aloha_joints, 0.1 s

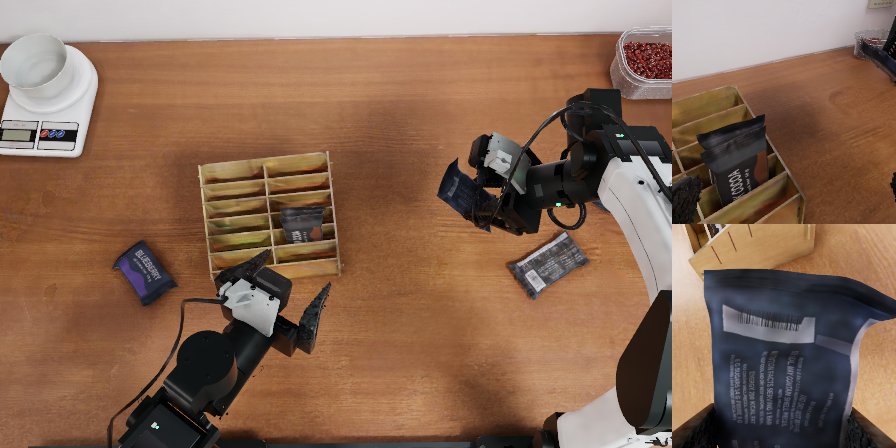R joints -4 98 73 -55 -44 -70, 346 -153 154, 16 69 -71, 95 -31 -9, 50. L joints -35 28 10 6 -4 -3, 230 97 193, 83 -52 -19, -52 -85 5, 86. Camera 15 35 901, 37 1 -93, -1 -100 -2
[-0.617, 0.482, 0.181, 0.102, -0.066, -0.061, 0.99, -0.065, 1.719, 1.281, -0.965, -0.774, -1.214, 0.57]

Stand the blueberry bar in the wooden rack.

[-0.455, 0.455, 0.179, 0.092, 0.296, 0.033, 1.00, -0.001, 1.665, 1.193, -0.972, -0.922, -1.288, 0.46]
